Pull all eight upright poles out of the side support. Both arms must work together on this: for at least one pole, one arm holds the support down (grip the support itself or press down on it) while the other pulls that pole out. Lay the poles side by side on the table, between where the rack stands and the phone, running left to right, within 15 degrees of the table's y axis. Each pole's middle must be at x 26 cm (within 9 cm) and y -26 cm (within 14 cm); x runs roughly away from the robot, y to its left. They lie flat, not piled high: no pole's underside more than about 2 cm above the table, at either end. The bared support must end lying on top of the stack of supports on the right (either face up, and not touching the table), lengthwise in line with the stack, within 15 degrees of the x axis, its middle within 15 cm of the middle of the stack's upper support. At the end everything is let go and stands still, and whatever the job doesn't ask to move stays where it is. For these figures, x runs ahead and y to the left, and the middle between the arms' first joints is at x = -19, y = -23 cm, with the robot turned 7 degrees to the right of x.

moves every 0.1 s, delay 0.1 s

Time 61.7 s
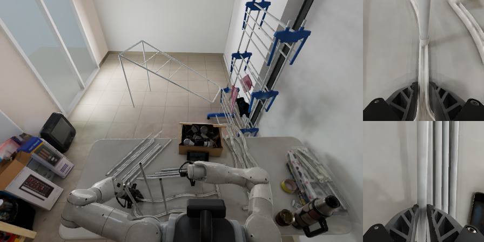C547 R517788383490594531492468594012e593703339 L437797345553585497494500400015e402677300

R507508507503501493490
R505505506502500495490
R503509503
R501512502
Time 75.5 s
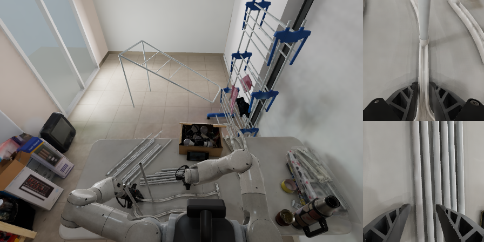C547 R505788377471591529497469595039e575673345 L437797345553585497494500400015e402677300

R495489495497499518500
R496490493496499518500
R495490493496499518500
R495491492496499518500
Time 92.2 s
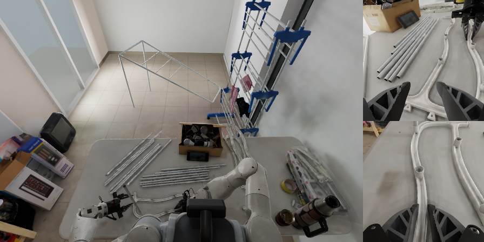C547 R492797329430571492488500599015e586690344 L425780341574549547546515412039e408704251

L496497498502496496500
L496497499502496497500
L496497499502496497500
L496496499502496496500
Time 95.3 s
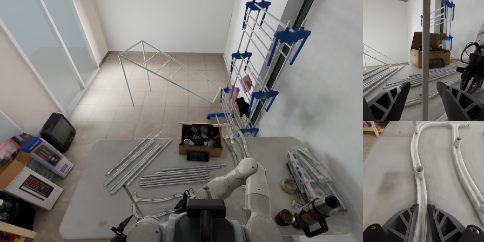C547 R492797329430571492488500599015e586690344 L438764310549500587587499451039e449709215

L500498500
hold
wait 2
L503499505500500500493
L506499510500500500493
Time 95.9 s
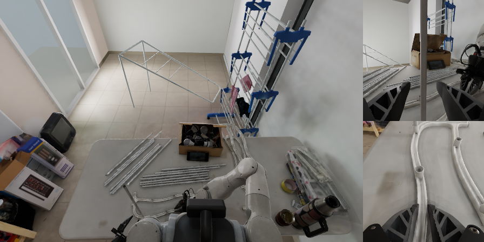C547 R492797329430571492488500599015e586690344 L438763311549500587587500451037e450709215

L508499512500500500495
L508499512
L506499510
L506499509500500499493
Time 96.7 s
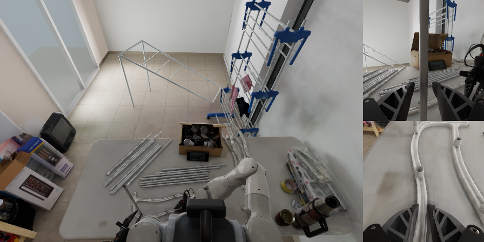C547 R492797329430571491488500599015e585690344 L443763318549500587587500451027e451712216

L503500505e506506501
L502499504
L501499502500500500473
L500499501500500500473
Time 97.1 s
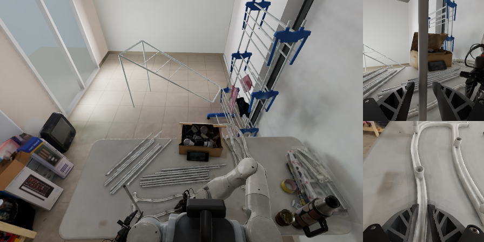C547 R492797329430571491488500599015e585690344 L444763320549500587587500451013e453713216

L500499501500500500487
L500499501500500500489
L500498500500500500489
L499496500501500500489
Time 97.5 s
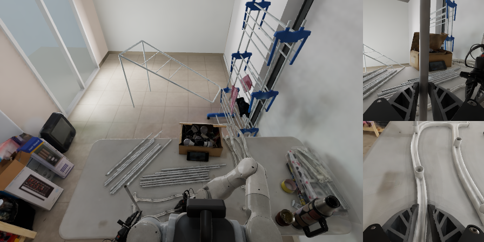C547 R492797329430571491488500599015e585690344 L444763320549500587587499451011e453712216

L499492500
L500490500
L500488500
L500486500
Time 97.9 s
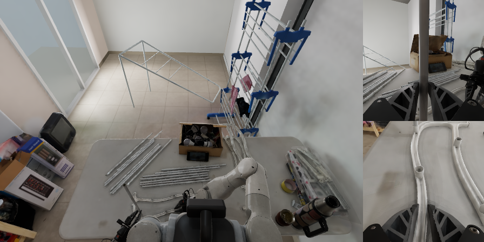C547 R492797329430571491488500599015e585690344 L444759320549499587587500451011e453711215

L500492500
L500498500
hold
hold
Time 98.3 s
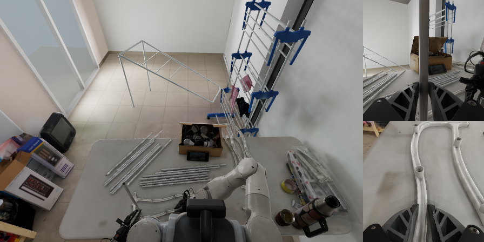C547 R492797329430571491488500599015e585690344 L444757320549499587587500451011e453709214

L502499505497501506490
L505498510495503512490
L505495510497504510490
L506497510497504510490
L506501512495504512490e505504500
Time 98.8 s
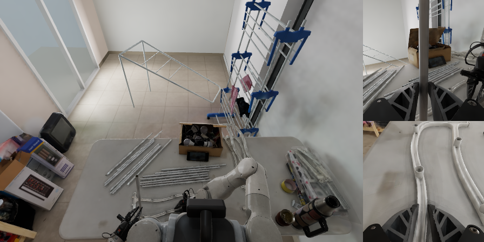C547 R492797329430571491488500599015e585690344 L445757324552514584584510447011e452708214

L506499511496503510490e506506501
L505499512498503510490
L506502512497504511490
L506501513497504511490
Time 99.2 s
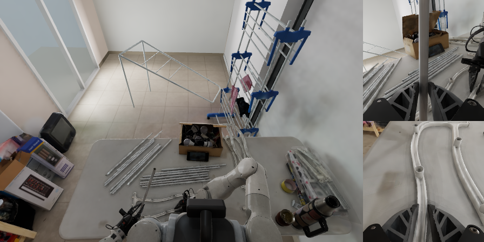C547 R492797329430571491488500599015e585690344 L447758328553528580579519442011e452709214

L506502513497503511490
L506504513497504510490e497509505
L506504513496504510490e495510506
L504501508498502506490
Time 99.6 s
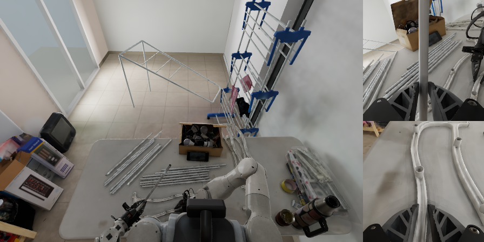C547 R492797329430571491488500599015e585690344 L449761333551542575573526436011e450710216

L505501508499502506490
L504506510497503509490
L507505513497504510490
L505503509498503507490
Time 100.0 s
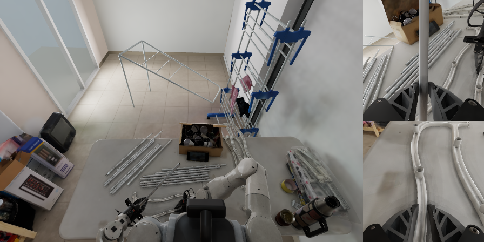C547 R492797329430571491488500599015e585690344 L450763337548551571567532433011e446712218

L506503509498503506490
L505506510497503508490
L507505512497504509490
L506504509498503507490
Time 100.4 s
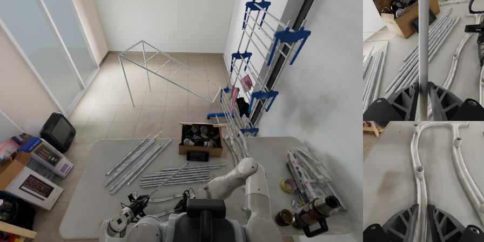C547 R492797329430571491488500599015e585690344 L452766341544560566560535428011e441714221

L506505509498503507490
L505508510497503508490
L507506512497504508490
L506505509498503507490
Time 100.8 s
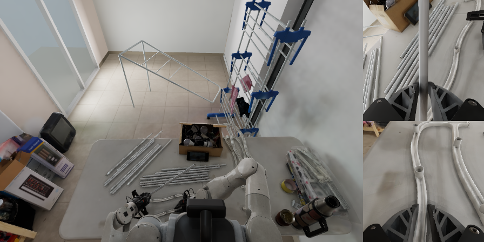C547 R492797329430571491488500599015e585690344 L453769345539568562553538424011e435715226

L506506509498503507490
L505508510497503508490
L506507511497503509490
L506506510497503508490
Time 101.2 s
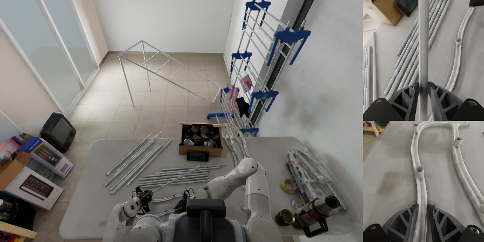C547 R492797329430571491488500599015e585690344 L454772348532576557546540421011e428717233

L506506510497504507490
L505508510497504508490
L505510510497503508490
L505509509497503507490
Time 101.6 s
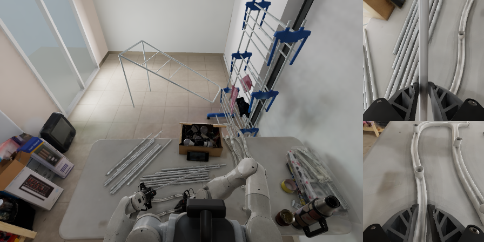C547 R492797329430571491488500599015e585690344 L456776353526582552537541417011e420718243

L504509509497503508490
L504510509496503508490
L504510509496503508490
L503510510497503508490
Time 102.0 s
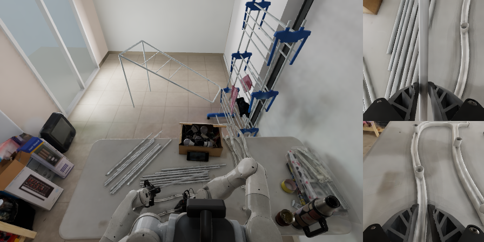C547 R492797329430571491488500599015e585690344 L458779356518587546529540413012e414719255

L504510510497503508490
L503510510497503508490
L503510510497503508490
L502511509497502508490
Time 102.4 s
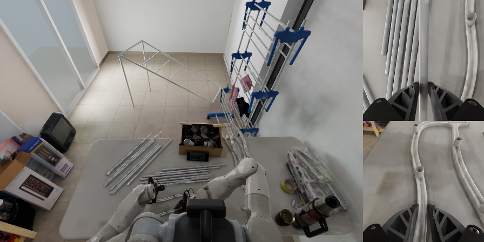C547 R492797329430571491488500599015e585690344 L460784360510591541521539410012e411720267

L501507507498502505490
L502507507497502505490e506510515
L502510508497502507490e509514518
L504511509497502507490
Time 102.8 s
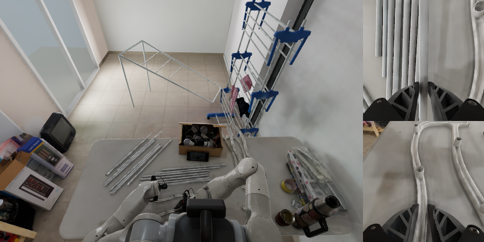C547 R492797329430571491488500599015e585690344 L461787363503593537514537408012e412723275

L502512509497502507490
L502509507498502505490
L501510503499501503490
L499512501e509511495
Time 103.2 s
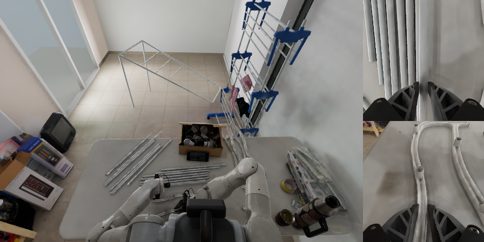C547 R492797329430571491488500599015e585690344 L462791366497594535509535407012e415727281

L499512500e509512492
L499510498
L498505500499500500514
L498502500499500500508
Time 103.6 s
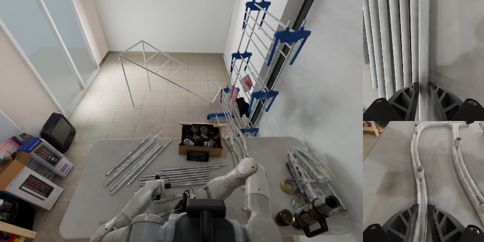C547 R492797329430571491488500599015e585690344 L462795366497594534509534407013e417730280

L499501500500499500505
Le505506495
L499495498e503504495
L500491494
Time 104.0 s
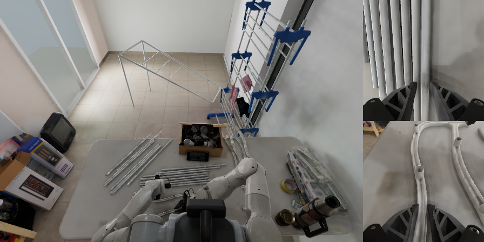C547 R492797329430571491488500599015e585690344 L461794365497594534510534406020e418730279

L500486497500500500520
L500486498500500500520
L499484500501500500511
L500484500
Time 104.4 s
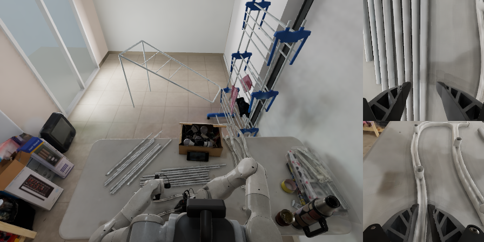C547 R492797329430571491488500599015e585690344 L461789364497594534510534406039e416728279

L500485500
L500484500
L500490501
L500496501
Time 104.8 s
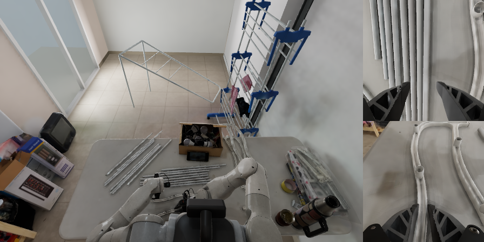C547 R492797329430571491488500599015e585690344 L462784364497594534510534407039e415727280

hold
hold
hold
hold
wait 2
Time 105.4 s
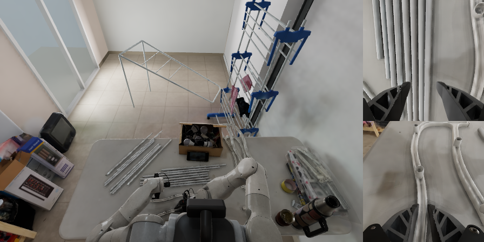C547 R492797329430571491488500599015e585690344 L461784364497594534510534407039e414726280

hold
L494497502e497496501
L478487505498499502500e489486503
L458473510498497504500e481473505
L448457516499497504500e476461505
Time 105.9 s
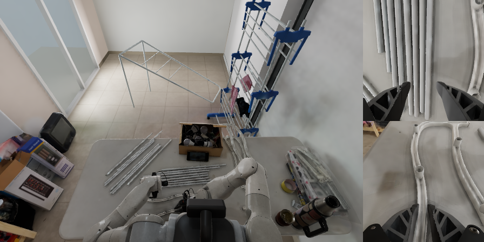C547 R492797329430571491488500599015e585690344 L453778365495595532511532406039e410719281

L448446516500497504500e475454505
L456439515501498504500e479451505
L468440511501500503500e484454504
L479448509e489462503
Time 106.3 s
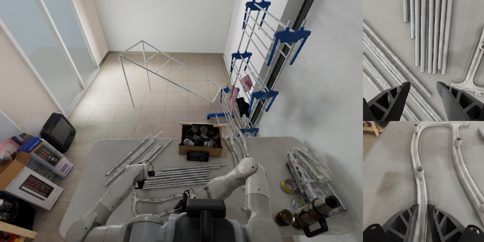C547 R492797329430571491488500599015e585690344 L435754369490595531511532406039e402703282

L488467505501501502500e494476502
L495487503e498491501
L499498501
hold
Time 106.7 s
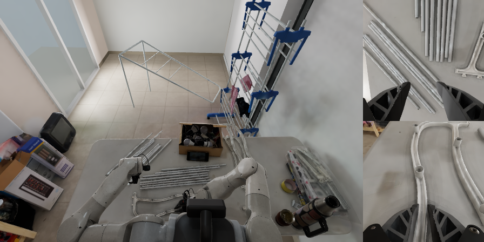C547 R492797329430571491488500599015e586690344 L433746370489594532509533406039e400695283

hold
hold
R501496500
R502492500
R502487501
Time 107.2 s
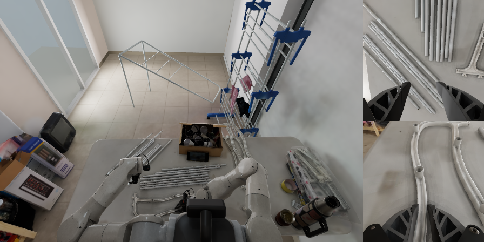C547 R493796329431571491488500599015e586689344 L433746370489594532509533406039e400695283

R501485501
R501483501
R500482501
R499488501
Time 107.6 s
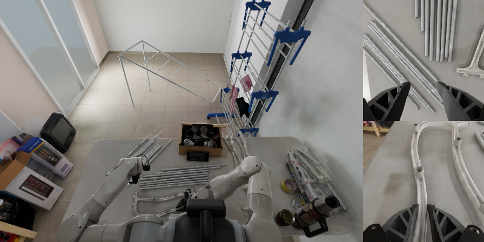C547 R494791329431572491488500599015e588685344 L432746370488594532509533406039e400695283

R497494501
R497497500
R497497501
R497497501
R497497501
R498498500
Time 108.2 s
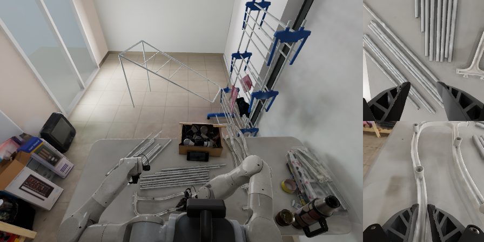C547 R494790329430571491488500599015e589684344 L432746370488594532509533406039e400695283

hold
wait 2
R501498502e502499499
R504495508500502501490e508498497
R508492516501504501490e515496495
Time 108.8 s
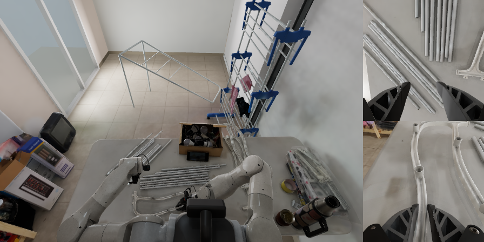C547 R494789331430571492489500599015e591683343 L432746370488594532509533406039e400695283

R513487522502506501490e522494492
R517482528502507501490e529492488
R521477534503509502490e534491483
R525471539504511503490e538490478
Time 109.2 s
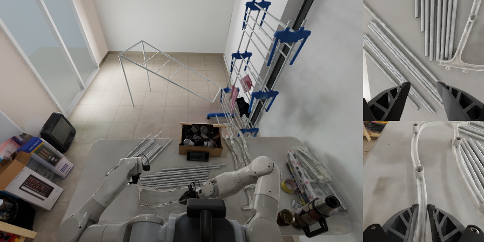C547 R501782342428569502500497600015e602681338 L432746370488594532509533406039e400695283

R530467541504511504490e541490472
R534462543505512504490e543491466
R539458543506514504490e542492460
R542454542507514505490e541493455
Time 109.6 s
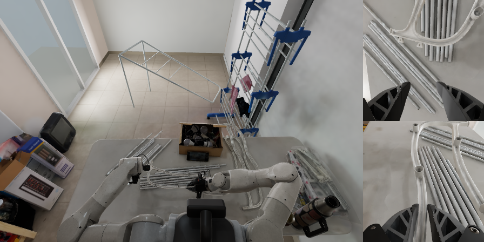C547 R514767360426564520518491598015e620677324 L432746370488594532509533406039e400695283

R546451539508514505490e538496449
R550448536508515505490e534499444
R553447531509515505490e529503440
R555446526510515505490e523507438
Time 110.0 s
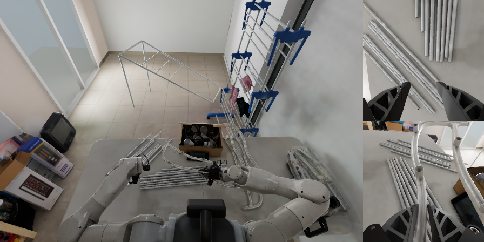C547 R535746376428555542539482590015e634677303 L432746370488594532509533406039e400695283

R557447519510515504490e517510437
R557449514510515504490e510513437
R556451508510515504490e504517439
R555456501509514504490e498519442
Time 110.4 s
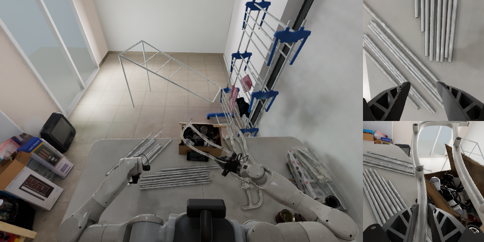C547 R559724383437543564559474576015e640682277 L432746370488594532509533406039e400695283

R552461496508514504490e493521445
R548463493508513504490e489522451
R544468490507512503490e486522456
R540473489507512502490e484521462
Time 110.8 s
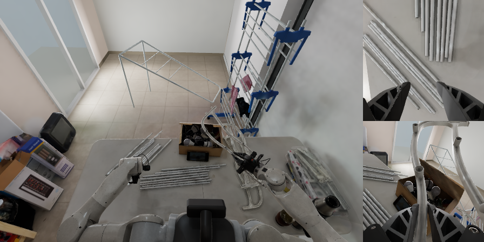C547 R579710381448532579574471560015e638690256 L432746370488594532509533406039e400695283

R534477488506510502490e484519468
R528482488504508502490e485516474
R522486490504507501490e487513480
R515491492503505501490e489510486
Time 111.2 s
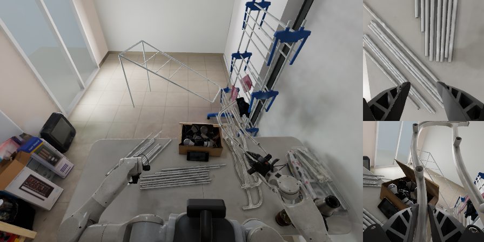C547 R592702376458525587582469548015e632697245 L432746370488594532509533406039e400695283

R508496495501503501490e494506492
R504498498e498502497
hold
hold
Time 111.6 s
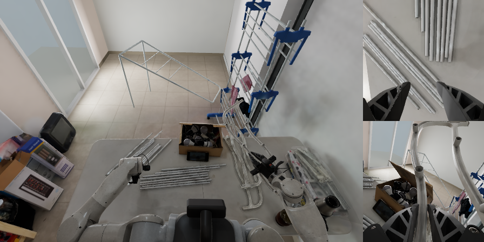C547 R594700375460524589583469546015e631699242 L432746370488594532509533406039e400695283

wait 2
R503503502e502497502
R511510508496502500490e507490507
R521519518492504500490e514480516
R529526526490506500490e518473525
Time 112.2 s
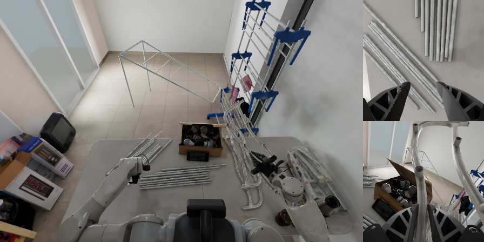C547 R598704379462528588585471545015e633694247 L432746370488594532509533406039e400695283

R534535533488508500490e519470534
R535543540487509501490e519471545
R532550544486510501490e516475555
R527557546485511501490e511484561
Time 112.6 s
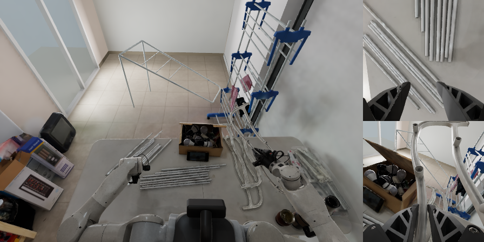C547 R611720396473543586590480538015e639685264 L432746370488594532509533406039e400695283

R518565545485511502490e505494565
R509572541486511503490e499505565
R501577534486510504490e493515561
R494578526487510505490e488523554
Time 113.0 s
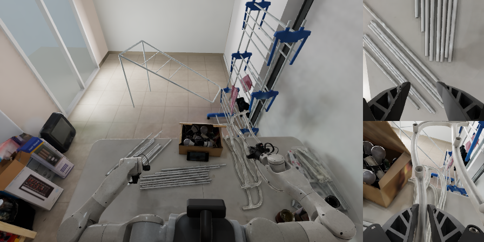C547 R614747413484559579596491526015e639685289 L432746370488594532509533406039e400695283

R491575517488510504490e485526544
R489566509490508503490e485526534
R490551503492506503490e487521523
R494531501495504502490e492514513
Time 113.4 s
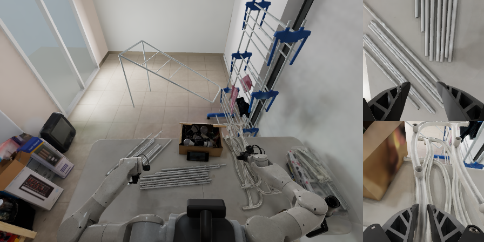C547 R609774418490570571599499515015e634693303 L432746370488594532509533406039e400695283

R499513500e497506505
R501503500
hold
hold
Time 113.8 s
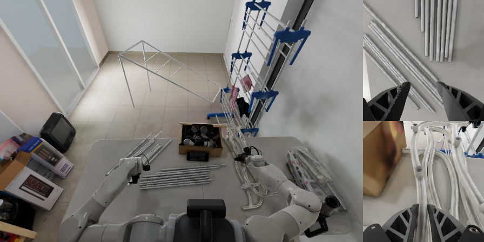C547 R609776418490571570599500514015e632696306 L432746370488594532509533406039e400695283

hold
R501507500
R500512500
R499516499
R499516499
R500513499
